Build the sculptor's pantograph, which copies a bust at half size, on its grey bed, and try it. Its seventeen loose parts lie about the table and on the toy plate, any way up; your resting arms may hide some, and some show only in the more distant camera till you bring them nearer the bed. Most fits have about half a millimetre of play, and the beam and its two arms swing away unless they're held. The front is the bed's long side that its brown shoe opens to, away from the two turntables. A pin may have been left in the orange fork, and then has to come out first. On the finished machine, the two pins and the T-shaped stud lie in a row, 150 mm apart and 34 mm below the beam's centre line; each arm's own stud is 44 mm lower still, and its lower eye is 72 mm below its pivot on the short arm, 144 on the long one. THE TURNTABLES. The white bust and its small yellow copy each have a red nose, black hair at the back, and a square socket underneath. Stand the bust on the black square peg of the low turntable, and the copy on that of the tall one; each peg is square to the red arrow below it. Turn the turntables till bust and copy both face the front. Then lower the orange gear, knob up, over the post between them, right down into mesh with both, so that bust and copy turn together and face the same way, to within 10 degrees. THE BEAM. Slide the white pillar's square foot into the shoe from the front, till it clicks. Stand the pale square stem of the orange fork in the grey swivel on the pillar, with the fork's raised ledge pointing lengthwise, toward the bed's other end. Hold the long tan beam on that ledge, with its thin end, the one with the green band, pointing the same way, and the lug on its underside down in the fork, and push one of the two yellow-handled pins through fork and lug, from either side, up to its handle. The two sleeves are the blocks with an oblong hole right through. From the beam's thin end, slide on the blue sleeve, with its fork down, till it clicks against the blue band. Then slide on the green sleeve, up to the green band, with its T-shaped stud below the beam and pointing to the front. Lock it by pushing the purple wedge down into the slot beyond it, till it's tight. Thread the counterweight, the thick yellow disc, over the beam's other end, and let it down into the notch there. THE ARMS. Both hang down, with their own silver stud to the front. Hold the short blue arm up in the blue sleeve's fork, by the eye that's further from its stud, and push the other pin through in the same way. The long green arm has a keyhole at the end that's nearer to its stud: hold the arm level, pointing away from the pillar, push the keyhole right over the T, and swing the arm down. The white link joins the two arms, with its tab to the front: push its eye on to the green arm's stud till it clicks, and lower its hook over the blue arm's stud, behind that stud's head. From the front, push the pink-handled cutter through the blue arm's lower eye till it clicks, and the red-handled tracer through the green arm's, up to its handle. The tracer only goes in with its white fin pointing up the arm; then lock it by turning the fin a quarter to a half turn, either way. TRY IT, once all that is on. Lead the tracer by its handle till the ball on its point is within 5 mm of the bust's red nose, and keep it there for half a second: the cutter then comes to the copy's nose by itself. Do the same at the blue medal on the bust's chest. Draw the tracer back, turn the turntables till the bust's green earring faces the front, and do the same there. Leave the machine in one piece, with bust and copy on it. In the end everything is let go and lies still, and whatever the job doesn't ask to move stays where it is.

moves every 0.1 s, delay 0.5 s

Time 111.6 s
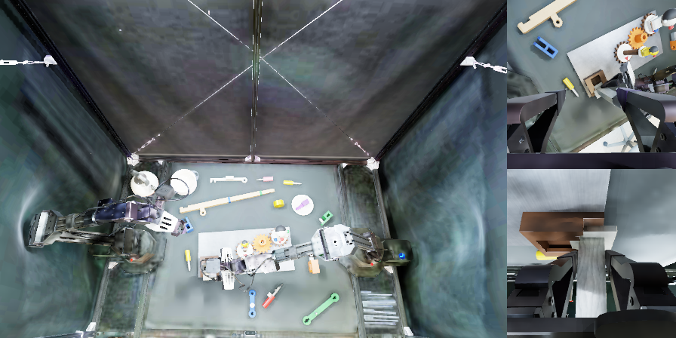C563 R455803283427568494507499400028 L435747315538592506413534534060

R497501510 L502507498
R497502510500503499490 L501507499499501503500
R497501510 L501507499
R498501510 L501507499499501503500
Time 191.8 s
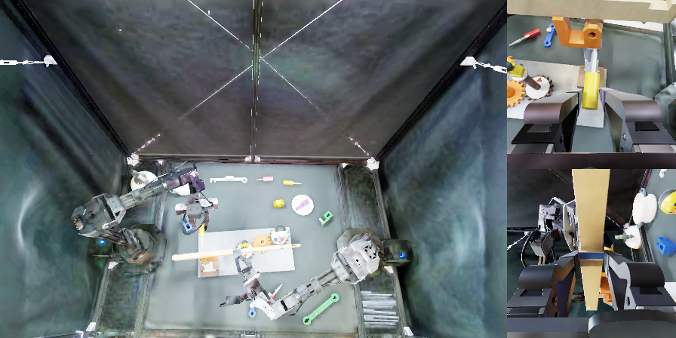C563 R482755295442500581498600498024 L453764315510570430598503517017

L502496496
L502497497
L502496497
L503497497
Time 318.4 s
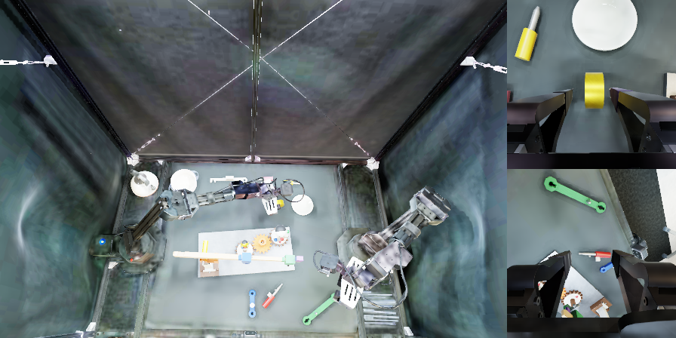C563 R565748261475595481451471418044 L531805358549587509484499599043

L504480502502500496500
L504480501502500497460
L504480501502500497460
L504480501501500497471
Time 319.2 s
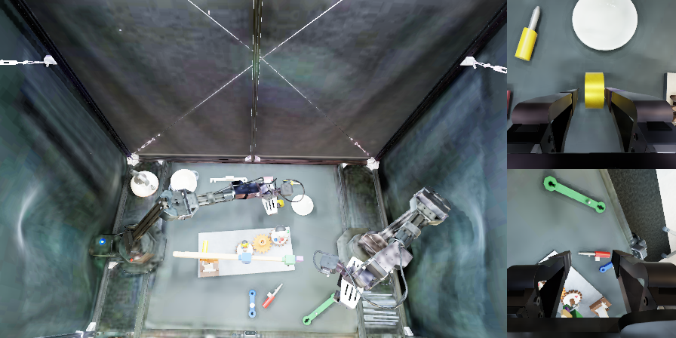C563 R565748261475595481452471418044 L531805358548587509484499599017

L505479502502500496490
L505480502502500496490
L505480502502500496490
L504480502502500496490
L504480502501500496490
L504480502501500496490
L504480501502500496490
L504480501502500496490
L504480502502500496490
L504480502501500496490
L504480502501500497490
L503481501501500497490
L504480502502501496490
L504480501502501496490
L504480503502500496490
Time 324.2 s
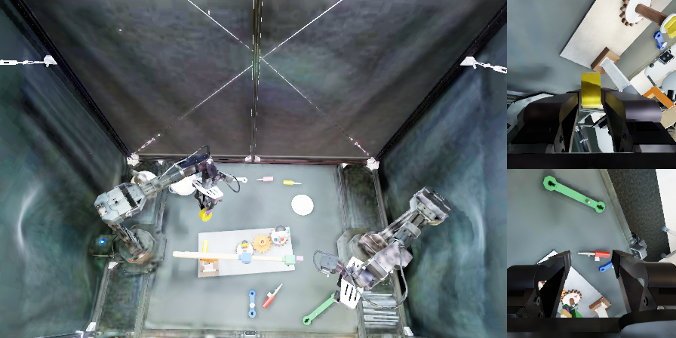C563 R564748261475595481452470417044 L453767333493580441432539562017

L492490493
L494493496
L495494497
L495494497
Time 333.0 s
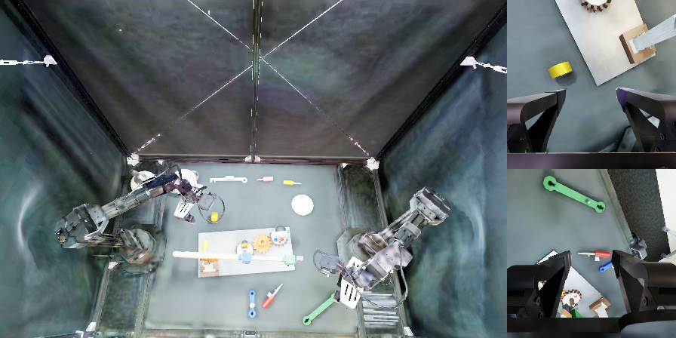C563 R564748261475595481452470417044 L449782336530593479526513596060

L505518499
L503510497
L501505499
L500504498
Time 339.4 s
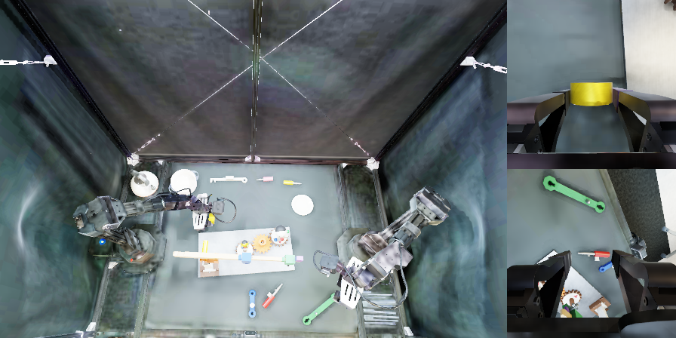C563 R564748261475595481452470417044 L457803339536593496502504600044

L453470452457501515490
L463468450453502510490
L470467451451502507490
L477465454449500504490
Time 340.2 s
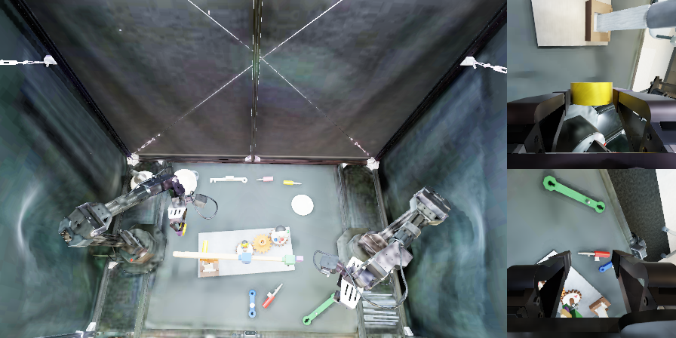C563 R564748261475595481452470417044 L430778317508573432491568572044

L502464482454484497490
L504472485461484500490
L504478487467484502490
L503485488476487503490
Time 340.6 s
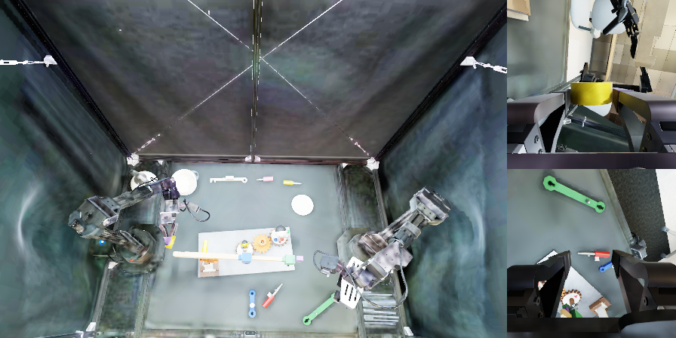C563 R564748261475595481452470417044 L424766303510521403487597519044

L502489488482490503490
L500494492489495502490
L499496496494498501490
L499497498497500500490
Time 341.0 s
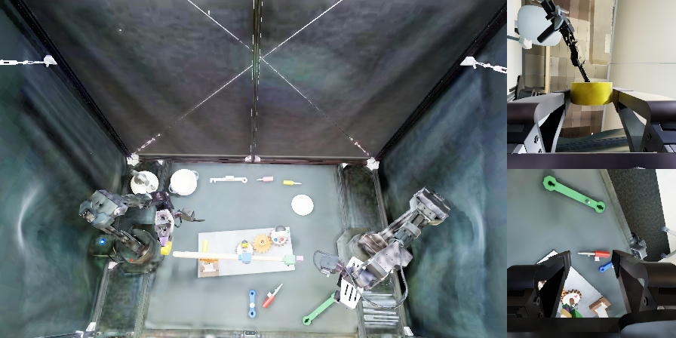C563 R564748261475595481452470417044 L425755296527471408490594468044

L498497499
L498498498
L498498499
L498498499
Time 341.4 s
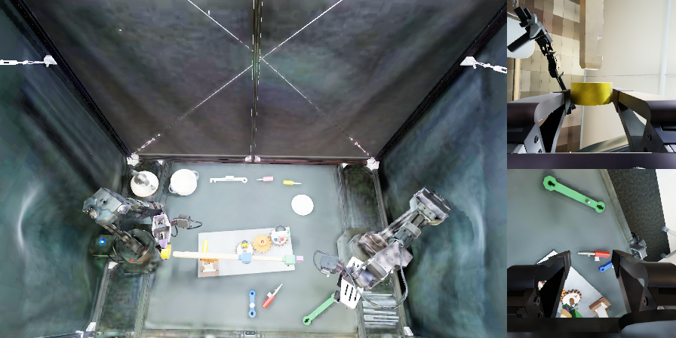C563 R564748261475595481452470417044 L426752293539457418492587451044

L497498499
L498498499
L498498499
L497498499
L497498499
L497498499
L498498499
L498498499
L497498499
L497498499
L498498499
L498498499
L498498499
L498498499
L498498499
L498498499
L498498499
L498498499
L498499499
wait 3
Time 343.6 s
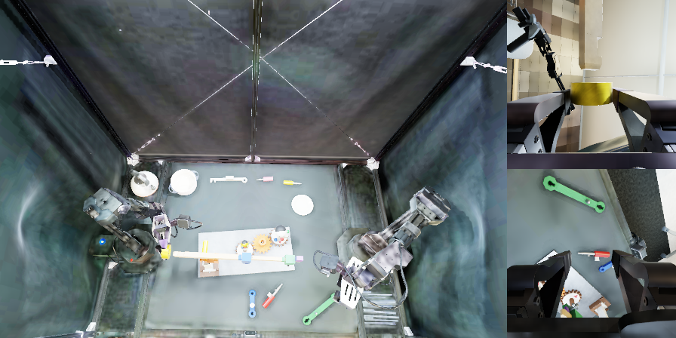C563 R564748261475595481452470417044 L426752293538457419492586450044

L501500498
L501500495
L503501495
L505501495
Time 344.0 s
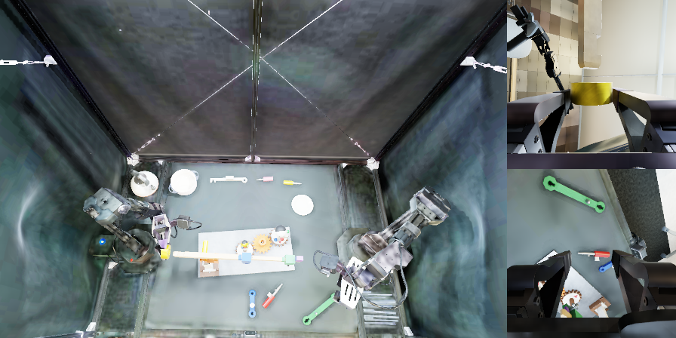C563 R564748261475595481452470417044 L426751292538456419492586450044

L506501497
L507501498
L506501499
L503501500
L502501500
L502501501
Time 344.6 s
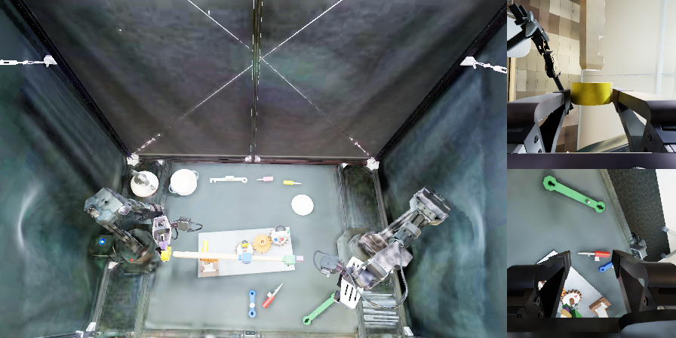C563 R564748261475595481452470417044 L427751291538455419492586449044

hold
hold
hold
hold
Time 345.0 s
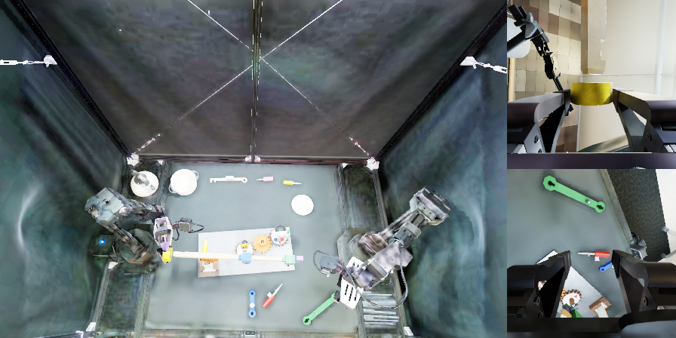C563 R564748261475595481452470417044 L428751290538455419492585449044

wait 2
L502499501500501499504
L503498502500501498500
L503498501
L504498501500501498500
L505499501
L505499501
L505500501
L505500501
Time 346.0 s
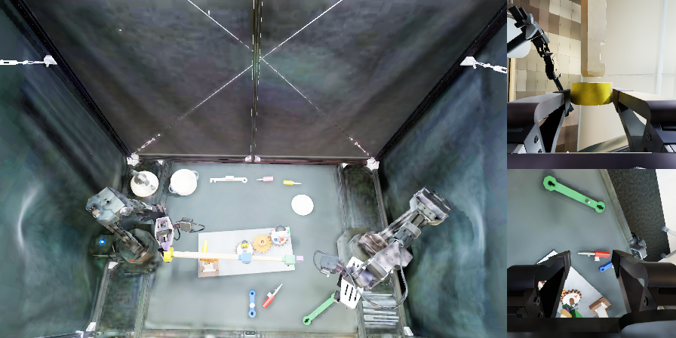C563 R564748261475595481452470417044 L429752290537455419493586449044

L506500500
L508500501
L509500501
L509501500
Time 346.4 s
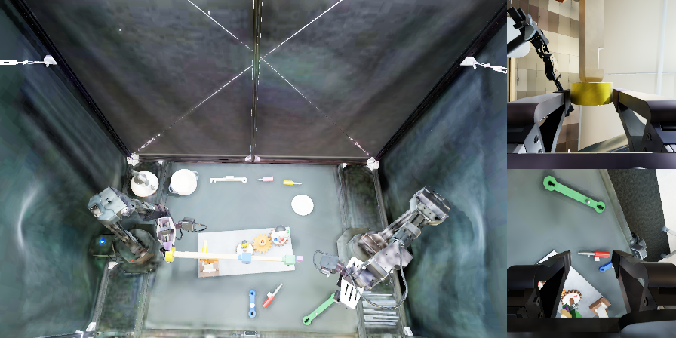C563 R564748261475595481452470417044 L430751291536455418493586449044

L510501501
L509502500
L509502500
L508502500
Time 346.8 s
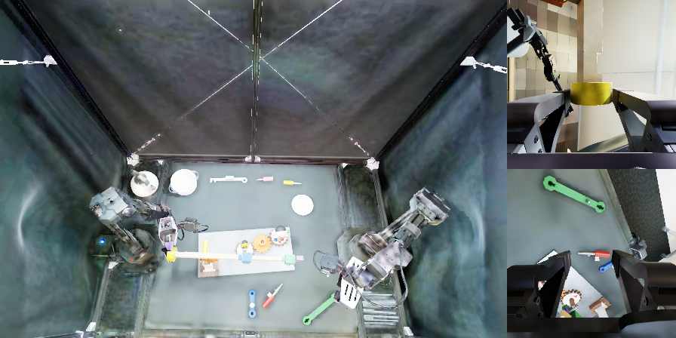C563 R564748261475595481452470417044 L432751290535454419493586449044

L507502500
L507503501
L507503500
L507504500
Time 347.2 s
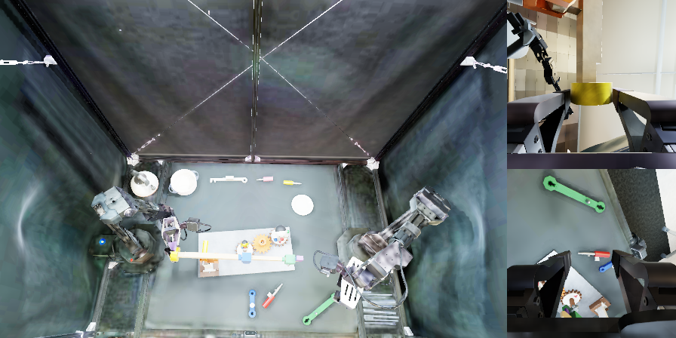C563 R564748261475595481452470417044 L435751290536454419493586449044

L506503500
L505503501
L505503501
L505504501
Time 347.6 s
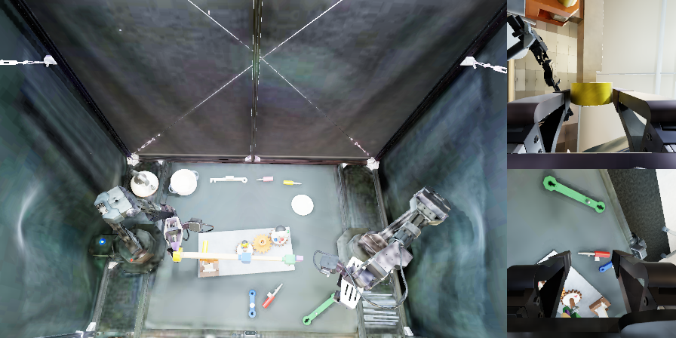C563 R564748261475595481452470417044 L437752290536454419493585448044

L505504500
L505503500
L503502499
L504502499
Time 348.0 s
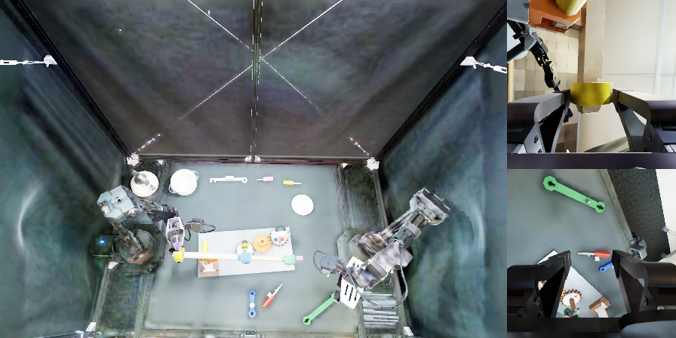C563 R564748261475595481452470417044 L438752290536454419493585448044

L502503500500499500500
L501505500
L500505500500498501500
L500500500500500500500
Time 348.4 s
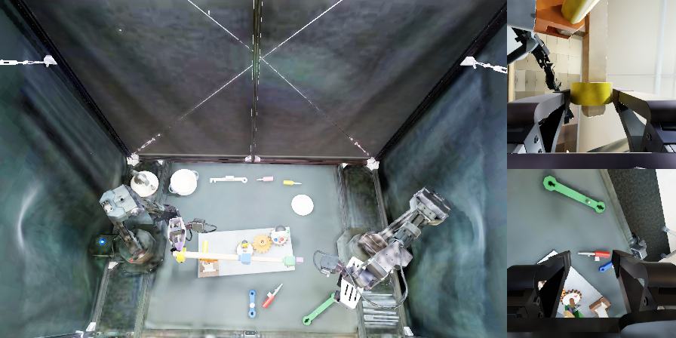C563 R564748261475595481452470417044 L439753290536454419493585448044

L500500500
hold
hold
L500500499500498500500
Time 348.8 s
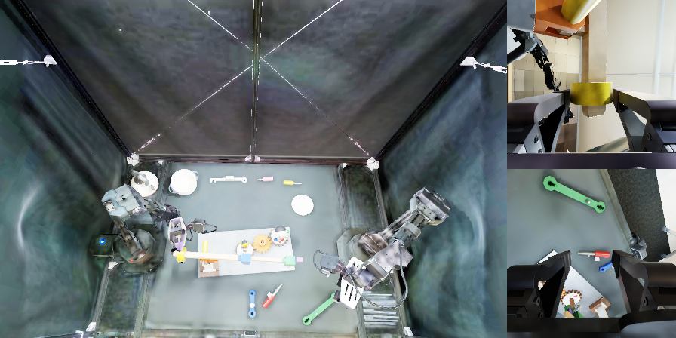C563 R564748261475595481452470417044 L439753290535453419494585447044

L500500497500496500500
L500500496500494500500
L500500496501493500500
L500500496501493500500
L500499495501493500500
L500499495500494500500
L500499495500494500500
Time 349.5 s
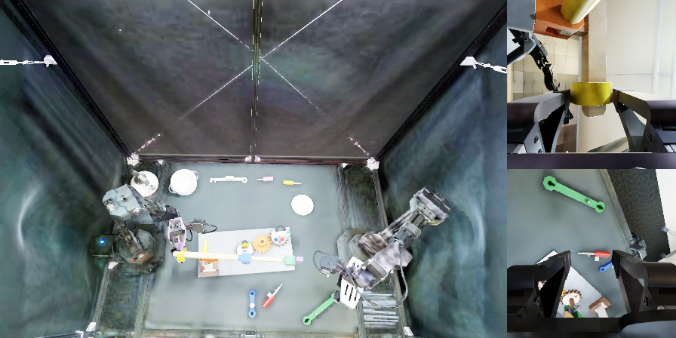C563 R564748261475595481452470418044 L439753290538452421496584447044

L501500495501493500500
L500499495501493500500
L500499497500496500500
hold
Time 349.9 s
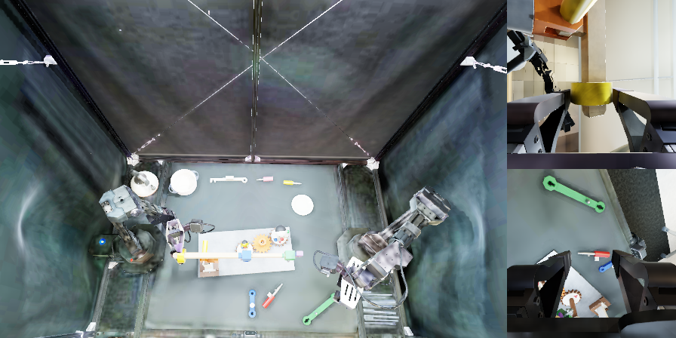C563 R564748261475595481452470418044 L440753289543452423499585447044

hold
hold
hold
hold
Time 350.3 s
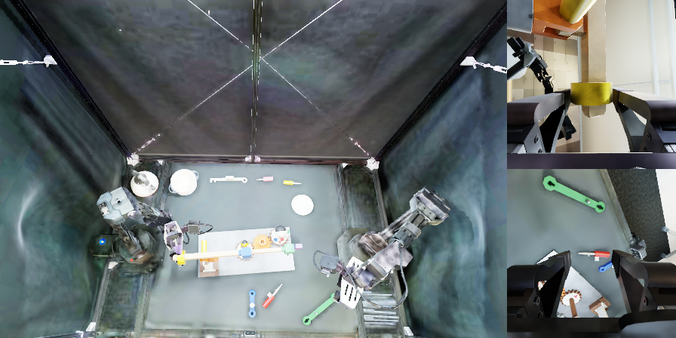C563 R564748261475595481452470418044 L440753288548453426502585447044

hold
hold
hold
L499500499501500500517
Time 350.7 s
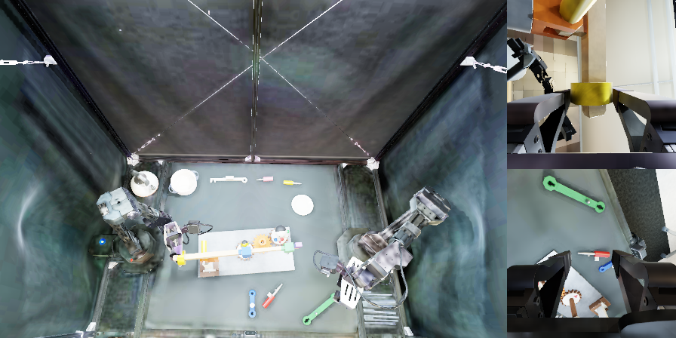C563 R564748261475595481452470418044 L440753288548452426502585447044

L499500499501500500517
L499500500500500500511
hold
hold
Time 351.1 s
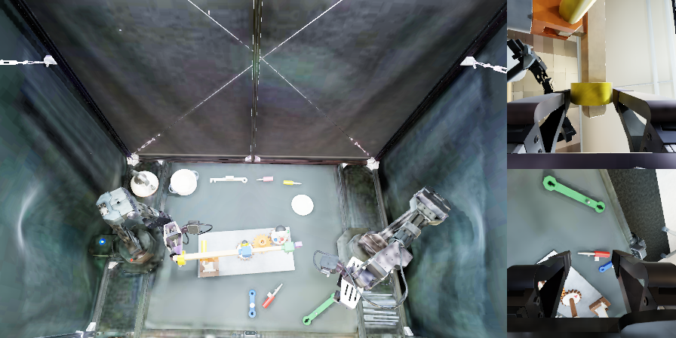C563 R564748261475595481452470418044 L440753288548452427503585447044

hold
hold
L498503504
L497504506
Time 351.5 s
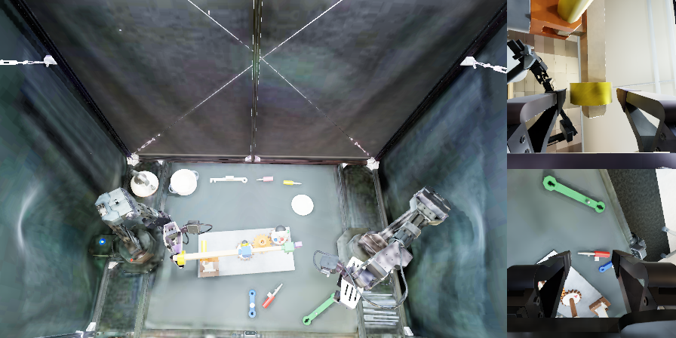C563 R564748261475595481452470418044 L440753287548453426503585448060

L496506509
L496506510
L493508513
L491510516
L490508521504502498500
L489506525509503496500
R493505492 L498511526522504493500
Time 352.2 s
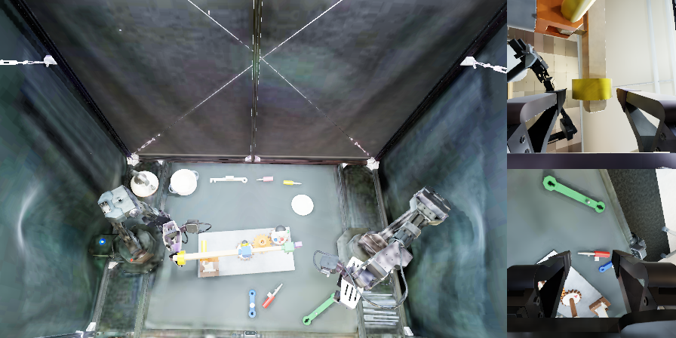C563 R564748261475595481452470418044 L438754289549453426503585447060

R487512485499501499500 L505516526533505491500
R474521473498506496500 L518523530542504490478
R465527465497511494500 L528526535547502489478
R454531462496517492494 L541525543548499488488
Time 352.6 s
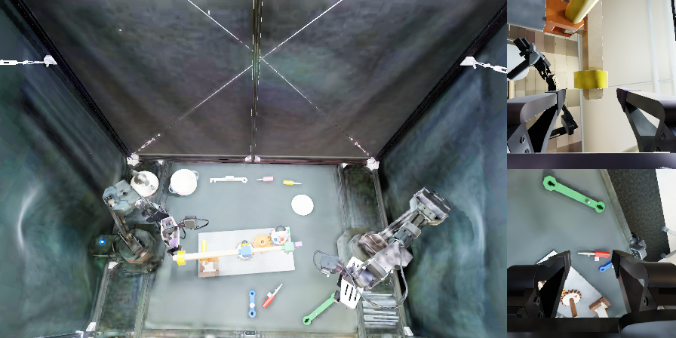C563 R564748261475595481452470417044 L435757296547454424504587450060

R447533463496522491494 L549522549549496485500
R441536471496526489500 L556515551545494484500
R438537477495528489500 L560510552542494484500
R438539487495530489500 L563503552538493484500
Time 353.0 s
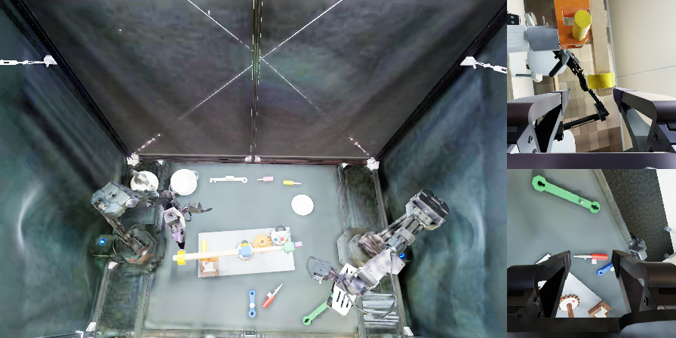C563 R557755253478596481445472421044 L439764305539487409513599492040

R438540493495530489500 L565500551534492484500
R439541502495529489500 L566499550530491484500
R441542509496528490500 L568496550528491484500
R446539518496526491500 L569495549526490485500
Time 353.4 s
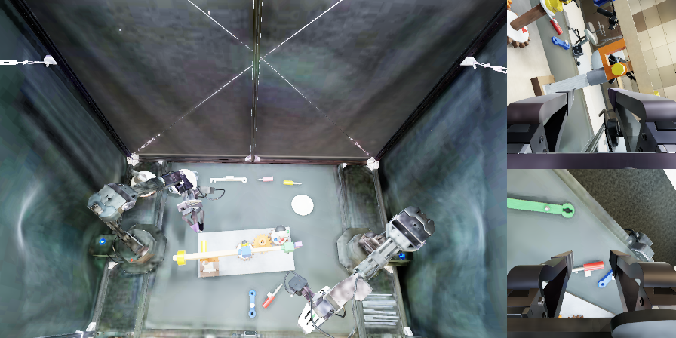C563 R538769242486598483421479442039 L456772321545529416528585544039

R451537524497523492500 L570494549524490485500
R460528527497518495500 L570495548522489486500
R467521528497514497500 L569496548521488486500
R477511523498508499500 L568501548519488488500
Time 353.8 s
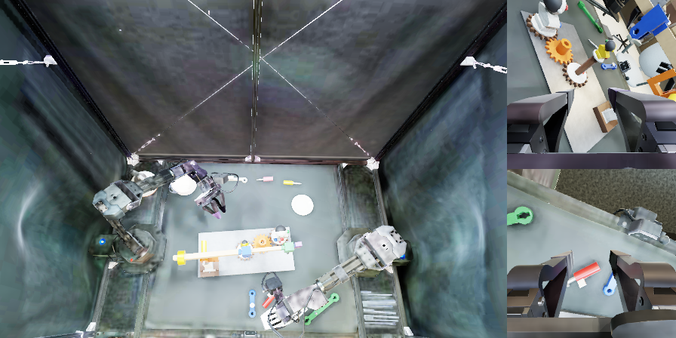C563 R517787242495598483404491475039 L477774338559548435535557574039

R484504518498505501500 L568504547517488489500
R491498510499502502500 L564510547515488490500
R495493503 L562515546514488491500
R497492500 L555519544511488493500
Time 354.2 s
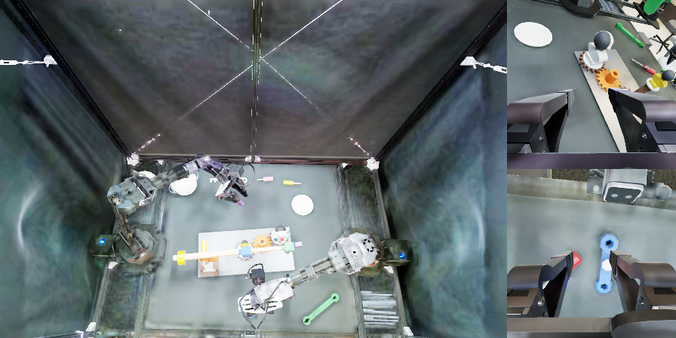C563 R503801251500598481400500498039 L499777354572554456532530590039

R498491499 L551519542509490494500
R497491500 L541516536507492494500
R499492499 L534511531506494494500
R497491499 L526502525505496495500
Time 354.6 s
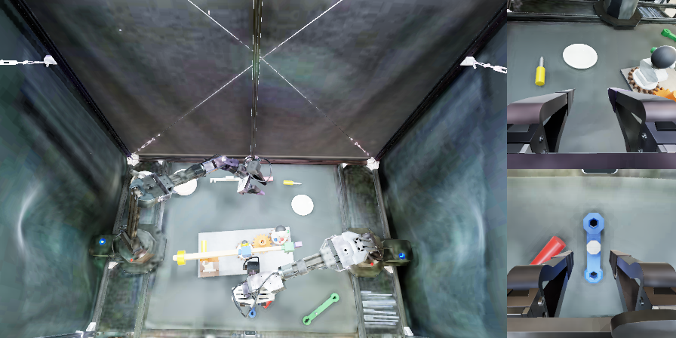C563 R500804256500598481400501502039 L520786369581553475522511597039

R499492499 L521495520503497496500
R498492500 L514487514503498496500
R497491500 L509482510502498496500
R498491499 L507479508502498496500
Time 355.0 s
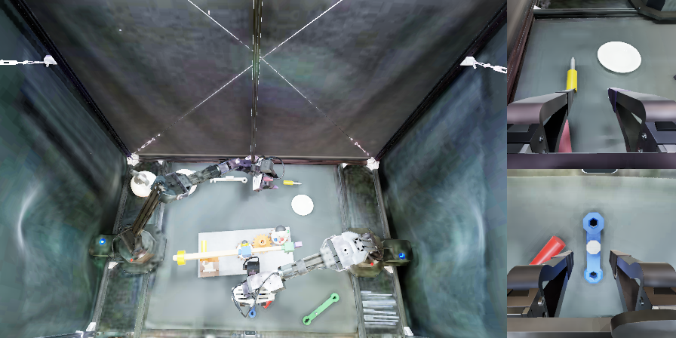C563 R500804256500598481400501502039 L532799380584553486514504599039

R498492500 L507477507502498496500
R498490499 L507478508502498496500
R498491500 L507478507502498496500
R497491500 L506478508502498496500
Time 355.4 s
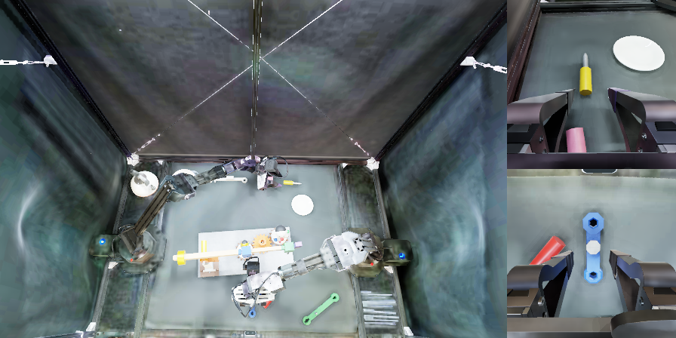C563 R500804256500598481400501502039 L536805384584553488512503599039

R498491500 L507478507502498496500
R498491499 L506478508502498496500
R498491499 L507479506502498496500
R498491499 L507477506502498496500
R498491499 L506478507502498496500
R498491499 L507479506502499496500
R498491499 L507478506502499496500
R498491499 L506479506502498496500
R498491500 L506479506502498496500
R498491500 L506478507502498496500
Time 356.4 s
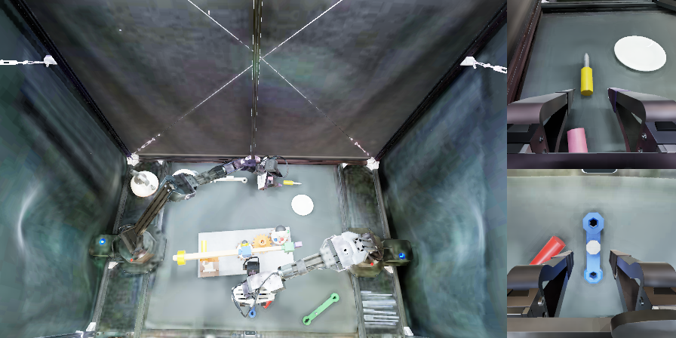C563 R500804256500598481400501502039 L536805384584553488512502599039

R498491500 L506477507502498496500
R498491499 L506479507502498496500
R498491500 L506479506502499496500
R498491500 L506478506502499496500
R498491499 L506479506502499497500
R498491499 L506478507502498496500
R498491499 L506479507502498496500
R498491499 L506479506502498496500
R498491499 L506479506502498496500
R498491499 L506479506502498496500
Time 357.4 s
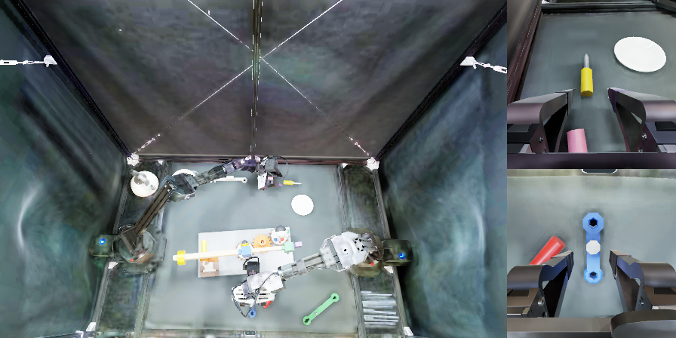C563 R500804256500598481400501502039 L536804384584553488512502599039

R498491499 L506478506502499496500
R498491499 L505480507502499497500
R500503502499501501500 L510484508503498495500
R503514503499501500500 L514489509504498494500
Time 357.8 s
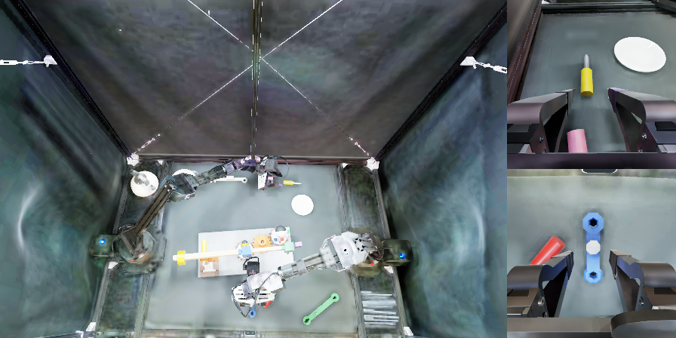C563 R500804256500598481400501502039 L537804384584552488512503599039

R504519501 L518492509503498494500
R503518500 L520492509503498494500
R502513497 L523488506503498494500
R501510496 L523486503503499495500
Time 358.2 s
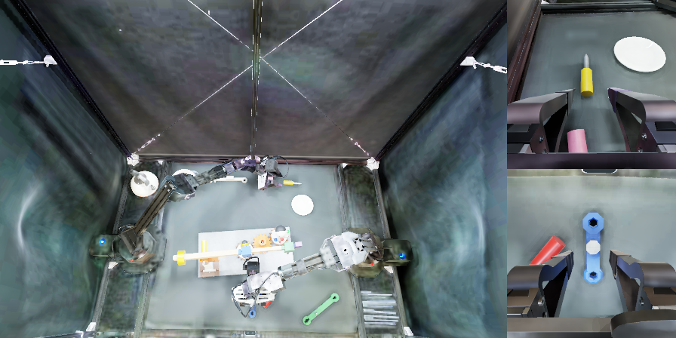C563 R500805256500598480400500502039 L537805384584552488512502599039

R502506497 L520484502502499495500
R502500498 L518483502502499496500
R503499498 L516484502502498496500
R503498498 L515485501502499497500
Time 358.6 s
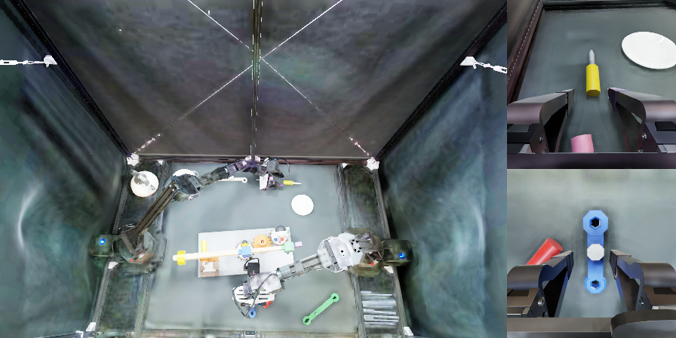C563 R501813256501598480400501503039 L540810386586551490511501599039

R503498498 L514486501501499497500
R503498498 L511485500501499497500
R502497498 L509485500501499497500
R503499498500499500462 L507486500501499498461
